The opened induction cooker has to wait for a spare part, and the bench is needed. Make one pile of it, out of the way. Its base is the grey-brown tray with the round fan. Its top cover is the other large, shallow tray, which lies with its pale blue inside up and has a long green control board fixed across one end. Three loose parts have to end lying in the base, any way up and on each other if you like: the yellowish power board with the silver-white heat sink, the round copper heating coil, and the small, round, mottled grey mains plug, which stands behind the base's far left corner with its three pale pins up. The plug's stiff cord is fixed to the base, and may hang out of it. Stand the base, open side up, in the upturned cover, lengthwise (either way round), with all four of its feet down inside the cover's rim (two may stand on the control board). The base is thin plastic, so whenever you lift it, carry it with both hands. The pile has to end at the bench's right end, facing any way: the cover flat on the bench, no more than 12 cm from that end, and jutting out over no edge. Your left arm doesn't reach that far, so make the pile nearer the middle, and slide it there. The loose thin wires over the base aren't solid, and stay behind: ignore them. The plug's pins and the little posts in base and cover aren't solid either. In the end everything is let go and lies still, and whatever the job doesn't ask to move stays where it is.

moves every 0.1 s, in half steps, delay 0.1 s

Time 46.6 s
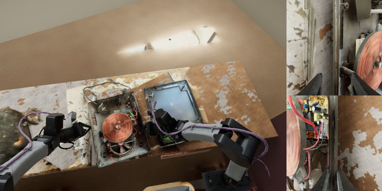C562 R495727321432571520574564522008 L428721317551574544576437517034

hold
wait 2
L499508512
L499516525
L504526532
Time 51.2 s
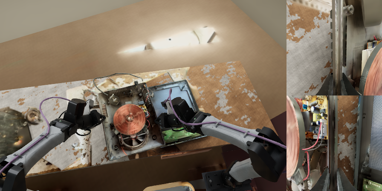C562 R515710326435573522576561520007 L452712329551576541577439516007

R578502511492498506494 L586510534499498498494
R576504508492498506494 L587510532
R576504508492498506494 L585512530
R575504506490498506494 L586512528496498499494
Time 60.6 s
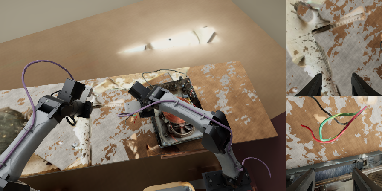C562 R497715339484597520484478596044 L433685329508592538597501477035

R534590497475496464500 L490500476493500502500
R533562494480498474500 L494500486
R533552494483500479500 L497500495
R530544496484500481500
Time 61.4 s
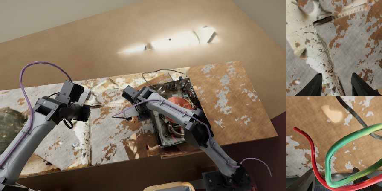C562 R499728339499600509479491597044 L432685326507593535597502477035

R520538501489502489500 L503500503
R521538499489502489500 L503500503
R521538499489500489500 L503502503
R523538498489500489500 L501502502
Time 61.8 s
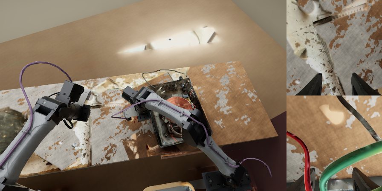C562 R499731339501600507479493598044 L432685326507593535597502477035

R523534498491500489500 L501502504
R521528498490502491500
R521522499492502492500
R521522499492502492500
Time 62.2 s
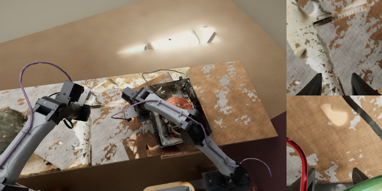C562 R499733339502600506479494598044 L432684326507593536597502477035

R521522499492502492500
R521522499492502492500
R519520499494502492500
R515512498495500495500
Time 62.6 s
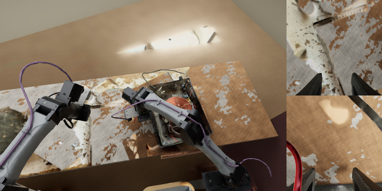C562 R501735339505600504480497598044 L432684326507593536597502477035

R507502498
hold
hold
hold
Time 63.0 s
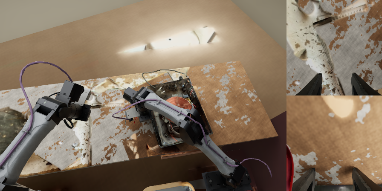C562 R502735339506600503479498598044 L432685326507593536597502477035

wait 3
R508494502
R518488503
R527488507
R532484511
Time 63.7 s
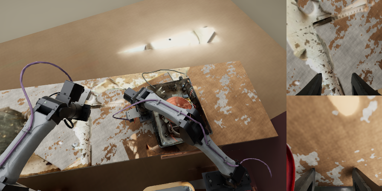C562 R504736338507600502478500598044 L432685326507593536597502477035

R536484514
R533484517
R538484519505502504500
R552484521
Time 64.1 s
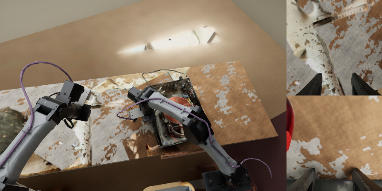C562 R507736338504600500479500598044 L432685326507593536597502477035

R579486524
R600486529505502491500
R622490533504502486500
R633494536503502482500
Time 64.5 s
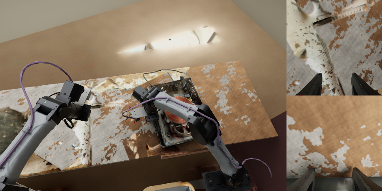C562 R511735339496600500479499598044 L432685326507593536597502477035

R637496536503502480500
R638498534504502478500
R637500531506502479500
R635500529506502479500
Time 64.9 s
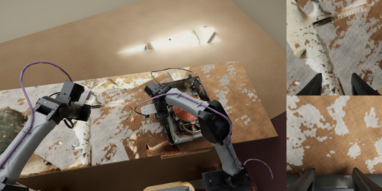C562 R524734342495600500480499598044 L432685326507593536597502477035

R636502527506500477500
R636502527504500476500
R638504525504500476500
R638504525504502476500
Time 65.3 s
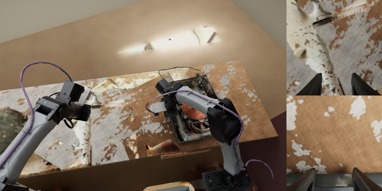C562 R534734344494600500480498598044 L432685326507593536597502477035

R641504524505502474500
R641504524505500474500
R641504522503500474500
R642504520503500474500
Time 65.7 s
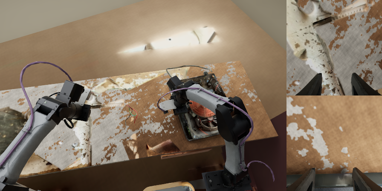C562 R547733348493600501481498598044 L432685326507593536597502477035

R642506520503500474500
R640506518503500474500
R640506518505500474500
R640504518505500474500
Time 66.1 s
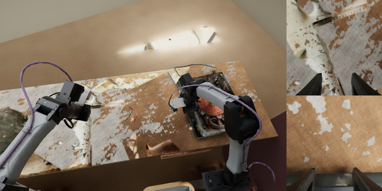C562 R558733350493600501481498598044 L432685326507593536597502477035

R640504518505500474500
R638504517503500474500
R636504517503500474500
R635504516503500474500
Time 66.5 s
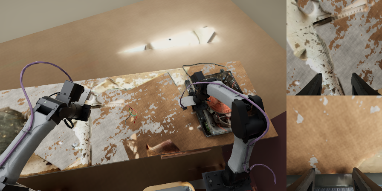C562 R571734352493600501482498598044 L432685326507593536597502477035

R623504513503500474500
R611504510503500474500
R570500501503500474500
R533494494503500474500
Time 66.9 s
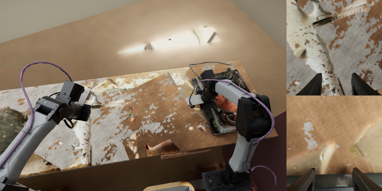C562 R581734354494600501482498598044 L432685326507593536597502477035

R503478488502500476500
R483460485502502476500
R477434485503504482500
R469408492505504489500
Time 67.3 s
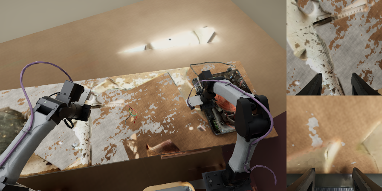C562 R580733352503600499480502598044 L432685326507593536597502477035

R469390500508506494500
R473384499507506496500
R474390489505506497500
R474396482501506496500
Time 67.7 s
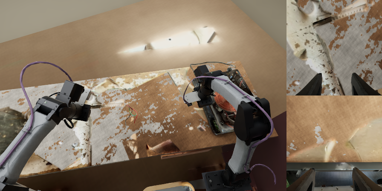C562 R574719353504600502480499598044 L432685326507593536597502477035

R482424481501506496500
R492448485501504496500
R502470486
R504476493
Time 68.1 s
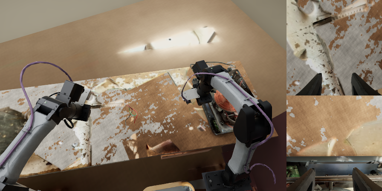C562 R572712352504600501481500598044 L432685326507593536597502477035

R501476498505504497500
R499476502507504498500
R499476504509502498500
R496480505508502500500
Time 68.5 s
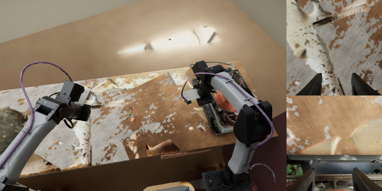C562 R573711351505600500482501598044 L432685326507593536597502477035

R497488503
R499496504
hold
hold
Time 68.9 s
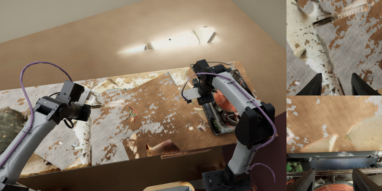C562 R572708351505600503483498598044 L432685326507593536597502477035

R500504500
R500504500
R500504500
R500504500
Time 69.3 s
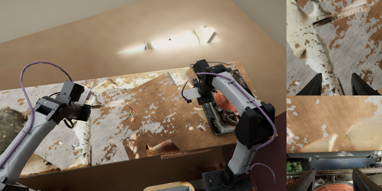C562 R572708351505600503483498598044 L432685326507593536597502477035

R500504500
R500504500
R500504500
R500504500
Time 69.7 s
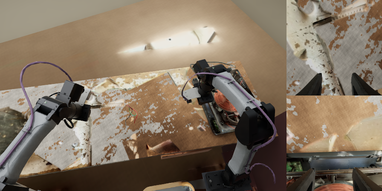C562 R572708351505600503483498598044 L432685326507593536597502477035

R500504500
R500504500
R500504500
R500504500
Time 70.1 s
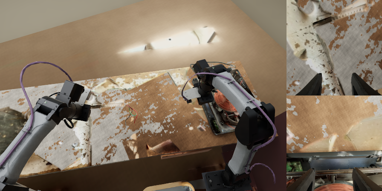C562 R572708351505600503483498598044 L432685326507593536597502477035

R500504500
R500504500
R500504500
R501504498
R501504498
R501504498
R501504498
R501504498
R501504498
R501504498
R501504498
done
